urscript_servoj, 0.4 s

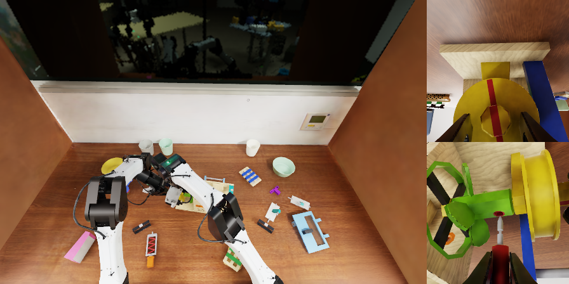R joints 46 141 139 -83 21 -114, 390 63 126, 32 -19 -93, 38 92 -5, 11. L joints -1 127 95 -64 46 -79, 392 125 76, -10 -72 -68, 99 -15 1, 35. Camera -57 -32 886, 69 -3 -73, -1 -100 3
servoj([0.7984, 2.4528, 2.4238, -1.4423, 0.3728, -1.9862]) # right
rq_move(225) # right
servoj([-0.0209, 2.2117, 1.6498, -1.1249, 0.7969, -1.3704]) # left
rq_move(159) # left

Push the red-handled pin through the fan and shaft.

servoj([0.7980, 2.4770, 2.4199, -1.4386, 0.3709, -1.9863]) # right
rq_move(255) # right
